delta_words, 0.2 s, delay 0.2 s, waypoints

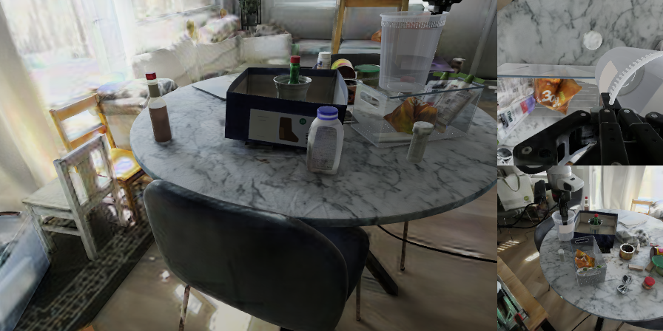R 356 81 659, -7 100 -7, -97 -8 -24, 3. Camera 358, -2 51 86, 100 3 0

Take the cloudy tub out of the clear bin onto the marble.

R left 20 down 10 near 60 tipaway 2 close 3
